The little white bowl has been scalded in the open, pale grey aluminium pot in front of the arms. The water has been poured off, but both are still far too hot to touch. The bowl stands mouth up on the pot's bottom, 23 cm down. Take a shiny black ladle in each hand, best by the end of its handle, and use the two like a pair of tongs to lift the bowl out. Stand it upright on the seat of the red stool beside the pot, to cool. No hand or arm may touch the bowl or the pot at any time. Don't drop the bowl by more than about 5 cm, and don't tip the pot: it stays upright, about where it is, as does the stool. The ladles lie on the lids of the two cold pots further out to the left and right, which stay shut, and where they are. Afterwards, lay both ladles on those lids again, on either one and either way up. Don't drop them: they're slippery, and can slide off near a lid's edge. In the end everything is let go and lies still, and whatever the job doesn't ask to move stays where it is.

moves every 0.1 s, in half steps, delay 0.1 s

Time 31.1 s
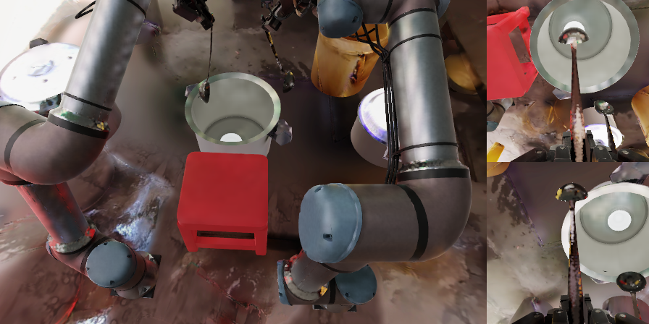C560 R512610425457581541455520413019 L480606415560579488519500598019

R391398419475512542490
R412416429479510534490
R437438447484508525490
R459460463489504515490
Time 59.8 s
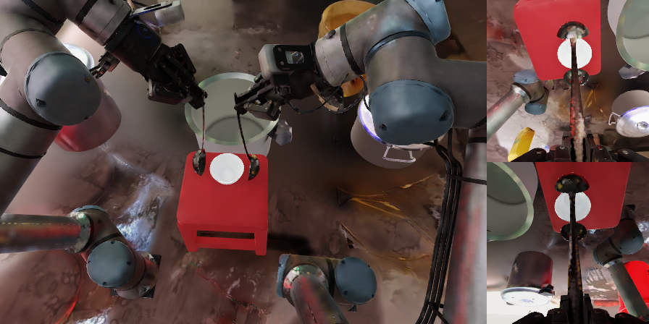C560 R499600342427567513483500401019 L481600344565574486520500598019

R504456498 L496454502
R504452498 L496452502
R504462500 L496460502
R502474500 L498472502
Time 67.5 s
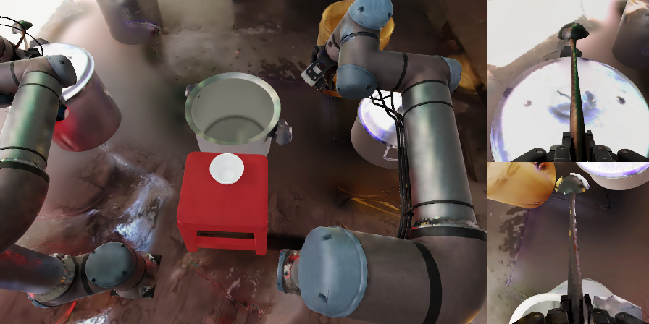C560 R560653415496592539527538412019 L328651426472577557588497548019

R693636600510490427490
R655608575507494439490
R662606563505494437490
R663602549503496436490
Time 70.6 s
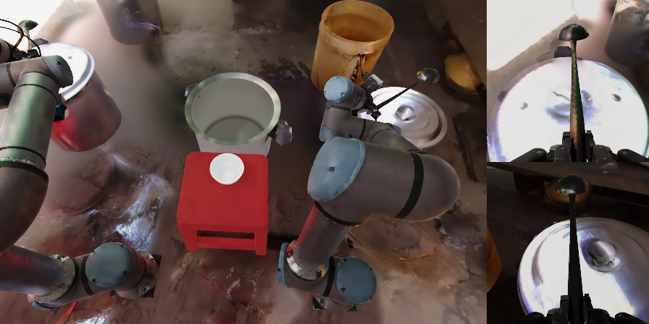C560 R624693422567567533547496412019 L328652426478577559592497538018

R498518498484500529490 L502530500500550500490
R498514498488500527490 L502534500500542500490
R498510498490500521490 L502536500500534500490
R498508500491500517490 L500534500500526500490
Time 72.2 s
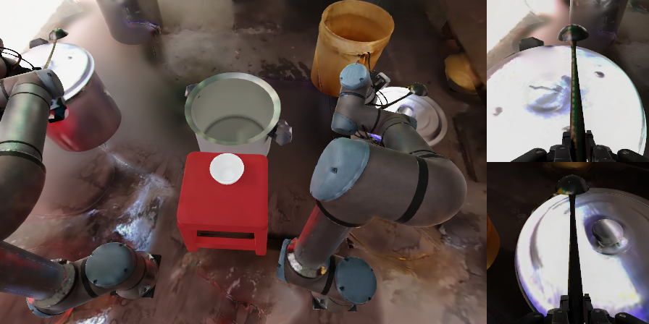C560 R623698422554580526548496412019 L329663426495577564599497512018

R500502500 L500514500
L500514500
R500502500 L500514500
R500504500 L500514498
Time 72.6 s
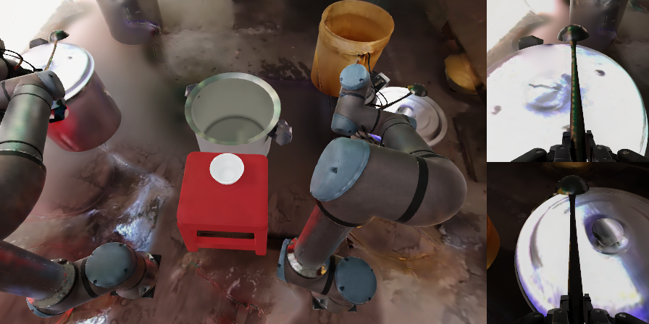C560 R623698422554580526548496412019 L329664426495577564599497512018

L500514498
L500514498
R500504500 L500514500
L500512500
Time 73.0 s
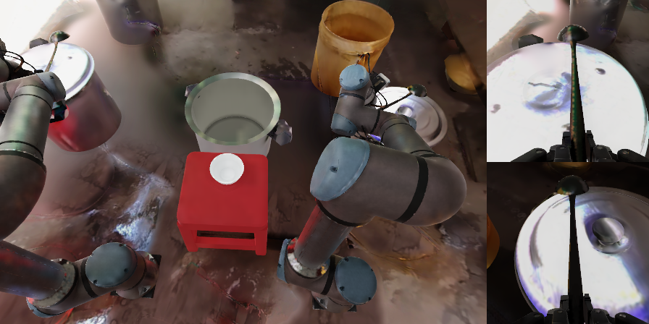C560 R623699422554580526548496412019 L329665425495577564599497512018

L500512500
R500504500 L500512500
L500514500
L500512500
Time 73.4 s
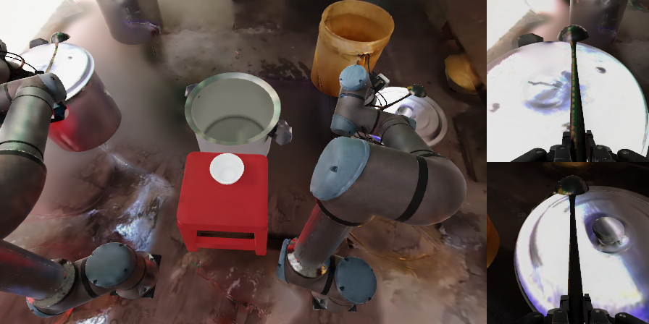C560 R623699422554580526548496412019 L329666426495577564599497512018

L500510500
L500508500
L500506500
L500506500
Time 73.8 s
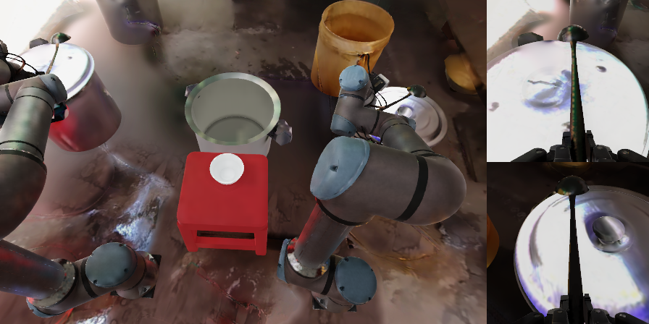C560 R623699422554580526548496412019 L329667426495577563599497512018

hold
hold
hold
R500500500500500500523 L500500498500500500523
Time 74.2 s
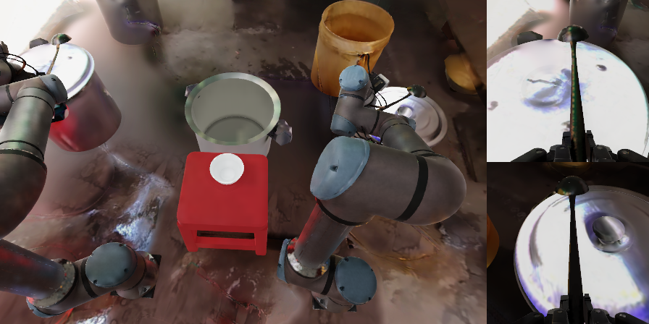C560 R623699422554580526548496412019 L329667426495577563599497512018

R500500500500500500523 L500500498500500500523
R500500500500500500523 L500498498500500500523
R500500500500500500523 L500498500500500500523
R500500500500500500518 L500498500500500500516
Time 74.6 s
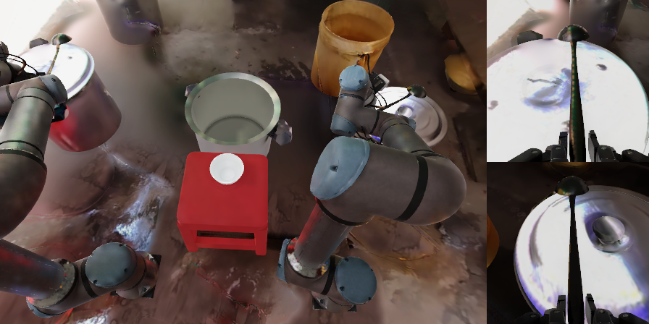C560 R623699422554580526548496412040 L329668425495577563599497512040

hold
hold
hold
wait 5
R500488500500500500540 L500488500500500500540
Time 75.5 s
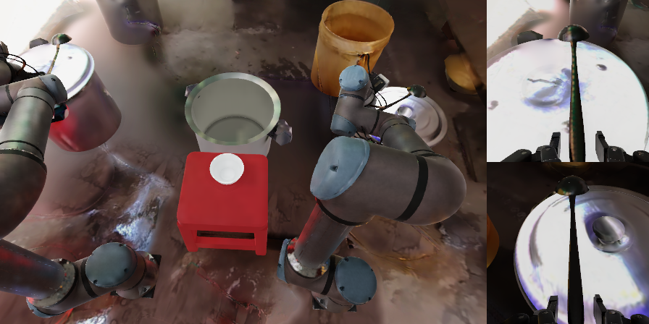C560 R623699422554580526548496412042 L329667425495577563599497512041

R500476500500500500540 L500476500500500500540
R500464500500500500540 L500466500500500500540
R500458500500500500540 L500464500500500500540
R498454500500500500534 L502460498500500500533
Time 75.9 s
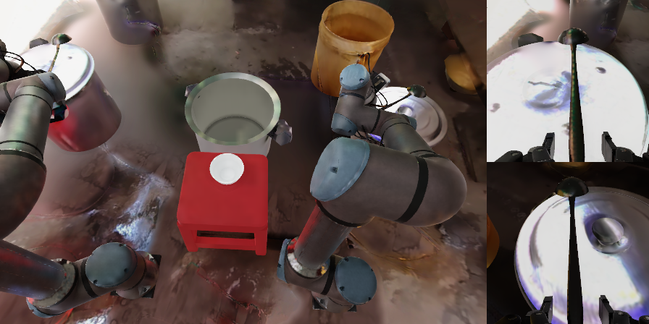C560 R623697422554580526548496412074 L329664425495577563599497512075

R498452500500500500520 L502458496500500500519
R496450498500500500507 L501456494498500500506
R496454498500500500506 L501460494498500500506
R494452499 L501458494
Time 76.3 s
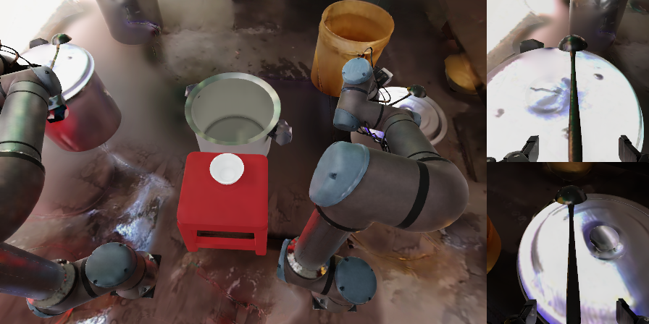C560 R623692422554580526548496412088 L329659425495577563599497512087

R494452499 L499458494
R492450499 L499456494
R494452499 L499460494
R494464499 L499470494
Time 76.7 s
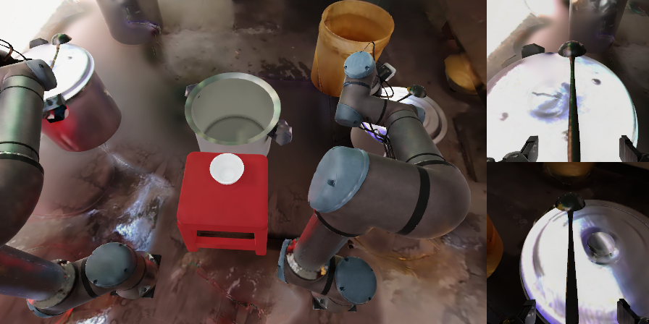C560 R622687421554580525548496412088 L329654424495578563599497512087

R496474500 L500480496
R496484500 L500490498
R498490500 L500496498
R498492500
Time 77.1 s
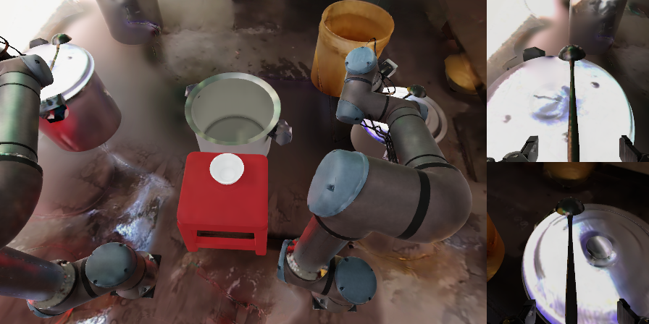C560 R622684421554580525548496412088 L329652424495578563599497512087

R498494500
R498496502
hold
hold
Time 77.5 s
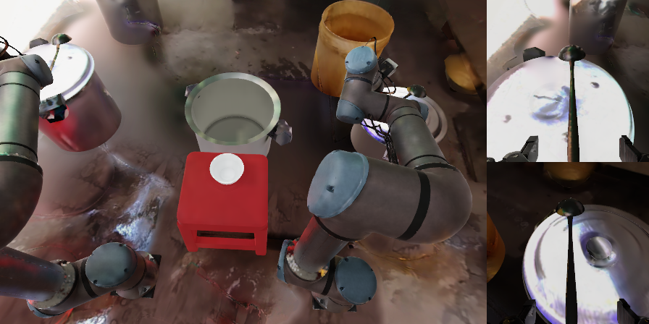C560 R622684421554580526548496412088 L329652424495578563599497512087

hold
hold
hold
hold
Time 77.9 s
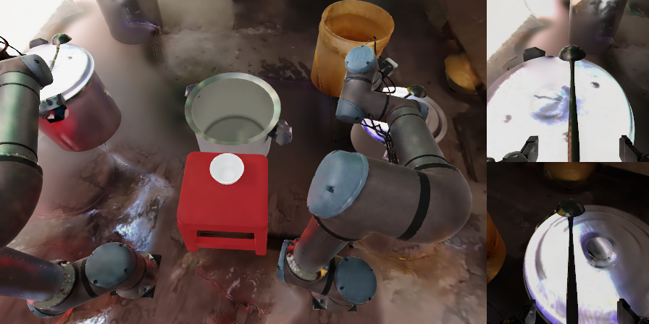C560 R622684422554580526548496412088 L329652424495578563599497512087

hold
hold
hold
hold
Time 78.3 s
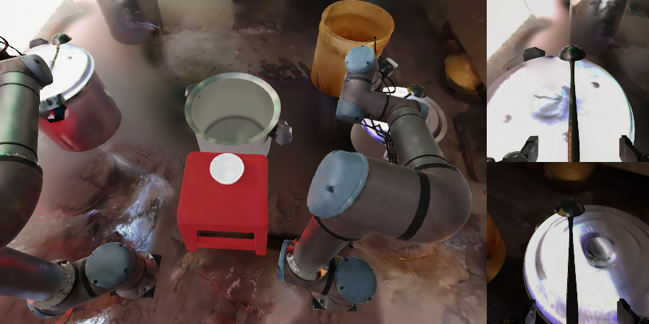C560 R622683422554580526548496412088 L329652424495578563599497512087

hold
hold
hold
hold
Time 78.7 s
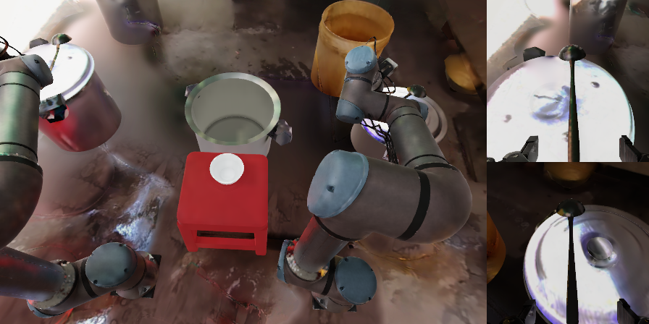C560 R622684422554580526548496412088 L329652424495578563599497512087

done
